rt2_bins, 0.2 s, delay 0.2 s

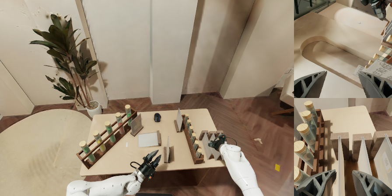R 539 -450 189, 72 6 -69, 1 -100 -8, 30. L 412 -33 241, 70 -68 22, -13 -43 -90, 43. Camera -59 8 1243, 71 3 -71, 3 -100 -2

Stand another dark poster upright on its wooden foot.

0 128 127 129 129 128 128 166 126 132 128 138 119 120 124
